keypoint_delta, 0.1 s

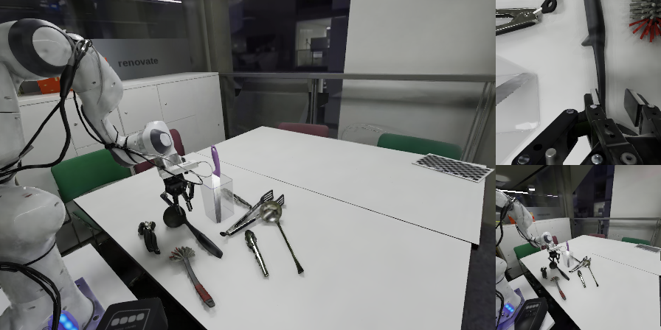R -272 544 806, 26 92 -31, -81 2 -59, 32. Camera 637, -2 42 91, 100 6 0

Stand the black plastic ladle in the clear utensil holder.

R498510510500501500493499494
